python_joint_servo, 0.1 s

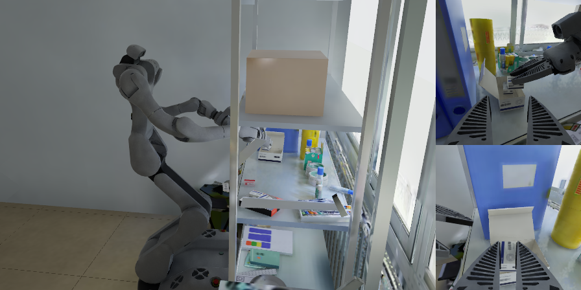R joints -42 -14 -42 -62 17 -19 47, 399 157 101, 27 85 -45, 95 -31 -1, 31. L joints 107 19 -14 -130 -13 41 -27, 303 221 113, 84 -37 -40, -40 -92 0, 78. Base. Camera 306 -1879 828, -8 94 -34, 100 9 0
right.servo_j([-0.741, -0.239, -0.738, -1.085, 0.289, -0.334, 0.825])
right.gripper.move(0.031)
left.servo_j([1.865, 0.333, -0.241, -2.268, -0.228, 0.718, -0.472])
left.gripper.move(0.078)
base.move(0.000, 0.000, 0.000)

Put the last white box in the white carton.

right.servo_j([-0.689, -0.169, -0.765, -0.922, 0.273, -0.247, 0.847])
right.gripper.move(0.000)
left.gripper.move(0.080)
